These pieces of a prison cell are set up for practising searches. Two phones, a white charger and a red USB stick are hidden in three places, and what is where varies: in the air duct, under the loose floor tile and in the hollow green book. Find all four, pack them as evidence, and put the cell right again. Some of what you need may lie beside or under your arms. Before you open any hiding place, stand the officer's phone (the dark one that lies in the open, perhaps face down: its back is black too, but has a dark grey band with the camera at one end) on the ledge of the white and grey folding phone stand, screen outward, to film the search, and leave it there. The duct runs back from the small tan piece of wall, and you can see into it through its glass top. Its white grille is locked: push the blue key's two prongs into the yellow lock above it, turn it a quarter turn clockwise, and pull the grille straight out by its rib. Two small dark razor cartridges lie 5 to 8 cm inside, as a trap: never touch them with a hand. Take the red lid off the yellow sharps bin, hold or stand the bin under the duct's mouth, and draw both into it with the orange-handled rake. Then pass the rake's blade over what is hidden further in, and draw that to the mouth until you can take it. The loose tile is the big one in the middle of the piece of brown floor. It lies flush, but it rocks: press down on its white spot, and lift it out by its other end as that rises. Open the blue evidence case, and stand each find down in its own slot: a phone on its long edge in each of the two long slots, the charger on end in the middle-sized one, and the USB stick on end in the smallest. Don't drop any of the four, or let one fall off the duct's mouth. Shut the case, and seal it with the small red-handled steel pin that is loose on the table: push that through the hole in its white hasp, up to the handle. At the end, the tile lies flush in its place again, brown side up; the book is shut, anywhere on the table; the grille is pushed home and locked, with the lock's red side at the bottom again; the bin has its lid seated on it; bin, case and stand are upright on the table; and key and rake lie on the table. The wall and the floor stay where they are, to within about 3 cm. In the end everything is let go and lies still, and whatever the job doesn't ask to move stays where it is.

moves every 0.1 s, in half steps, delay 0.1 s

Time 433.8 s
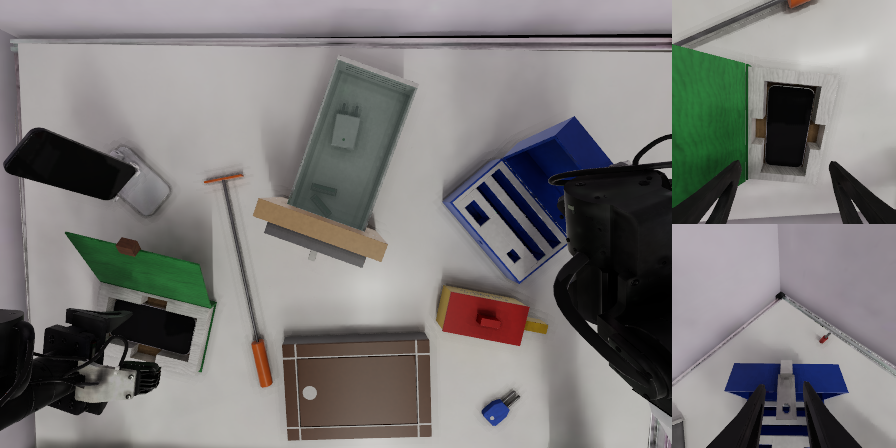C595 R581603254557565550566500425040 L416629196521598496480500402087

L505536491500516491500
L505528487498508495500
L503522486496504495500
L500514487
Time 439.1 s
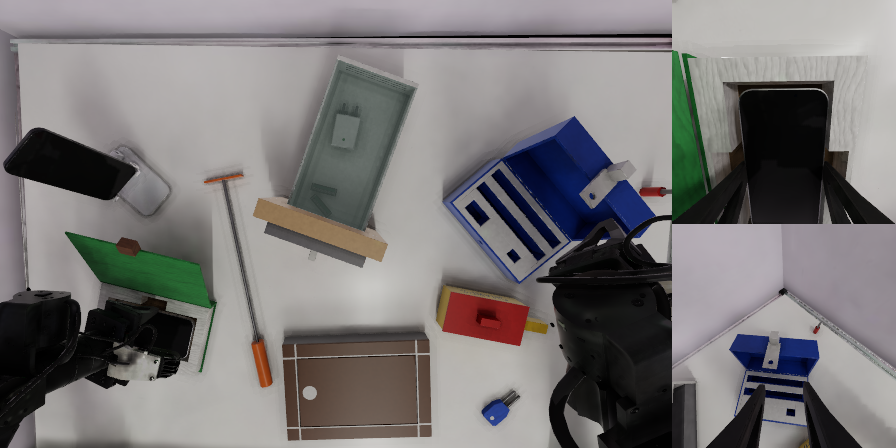C595 R572592233546562564576510436040 L416642195524597494474500403071

R405434383555470524500 L606384517483464476490
R406462381553472523500 L649392512473452466490
R403468379555474524500 L670396507466444457490
R403470379559474529500 L670400507460438455490
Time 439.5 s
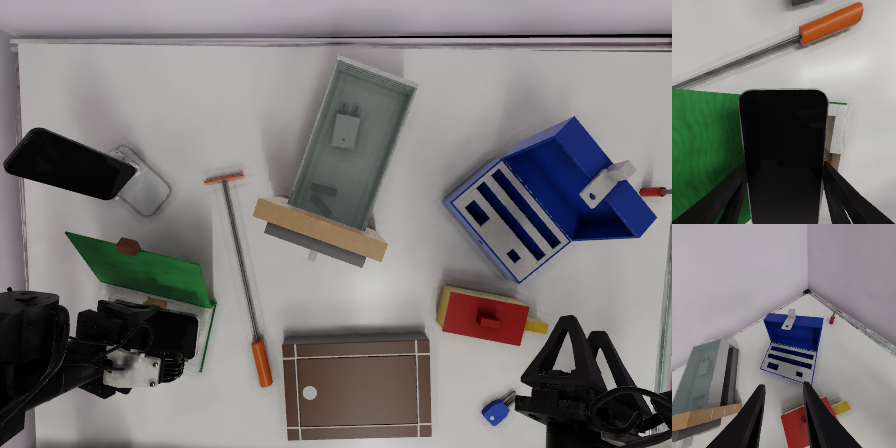C595 R558590212527551582586525456040 L432627200533594497488501401071

R404474380559476533500 L667404508457436453490
R407494388560476536500 L666402510457436453490
R407506397558478539500 L669398513458436451490
R412522423555480538500 L672394520461436450490
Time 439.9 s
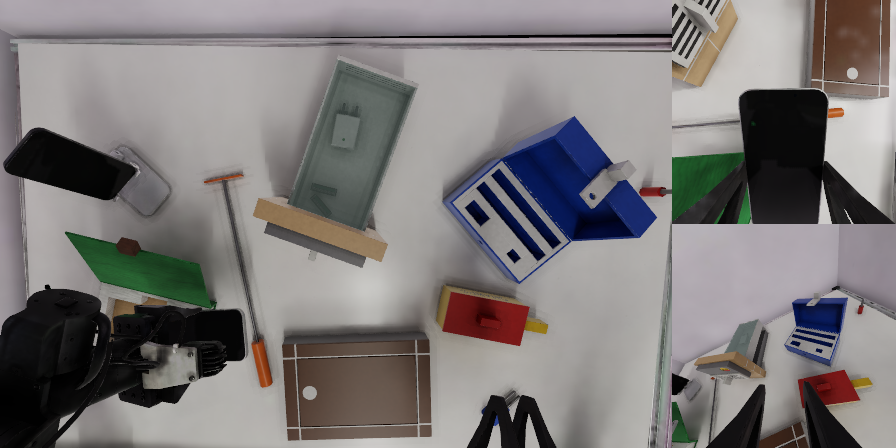C595 R542595191506533594589540480040 L454617201549587494515485402071

R417524443550482537500 L674392525461436448490
R429516481542488536500 L678392534464436448490
R440512503533490531500 L681392538465436446490
R459490519526494527500 L684396541468436445490
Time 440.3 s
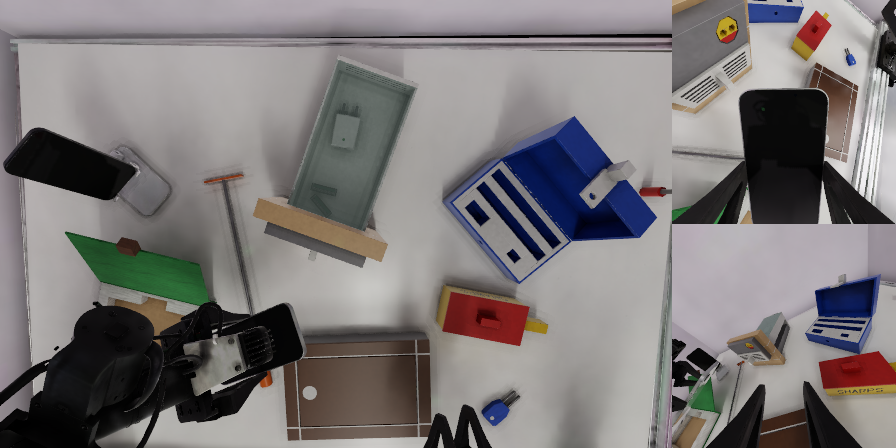C595 R532606185494516598587549497040 L476608203564577499539467414071

R475472527519496524500 L684398544470438444490
R484464521512496520500 L683410548473440443490
R490472515509496514500 L680420553478440443490
R489482508505496507500 L662440557482442448490
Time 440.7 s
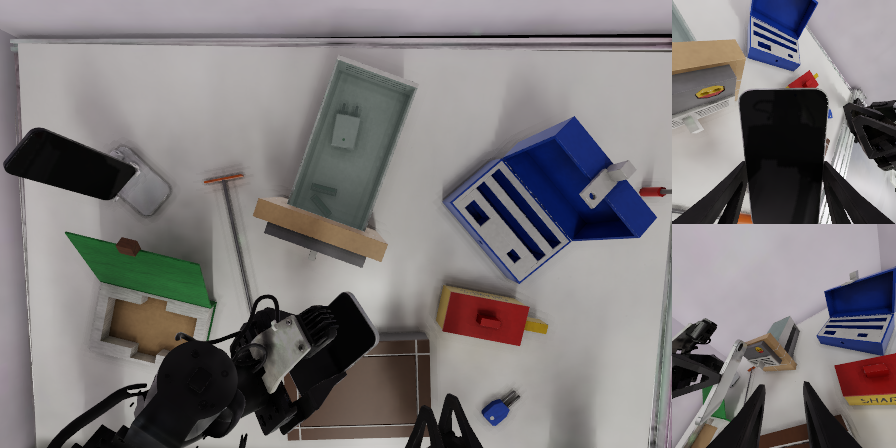C595 R530604187493509599583556501040 L500603205575566507553446435071

R487488504503494506500 L648450557486444450490
R488492505503496504500 L626454557493452453490
R489494503 L609452555498458456490
R491496504 L586446547504468462490
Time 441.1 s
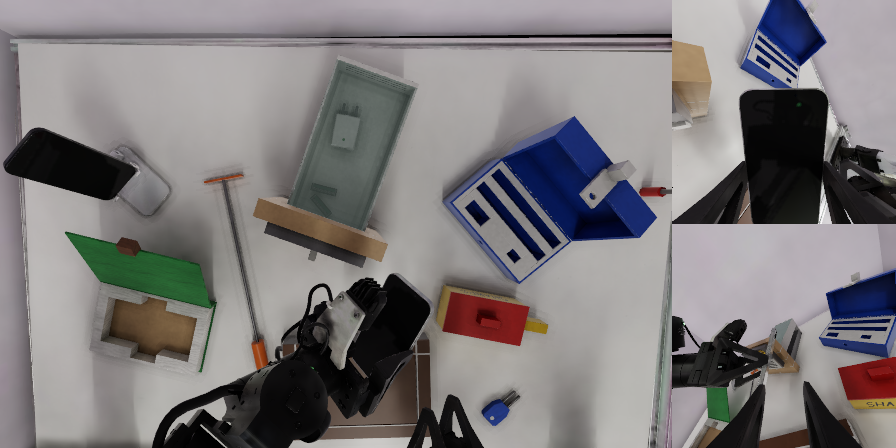C595 R529603188492508599582557502040 L517609208579559518560433456071

R492496503 L571438541509476466490
R494494503 L554428535513486471490
R495494502 L543420529517492473490
R497496501 L538418527517496475490
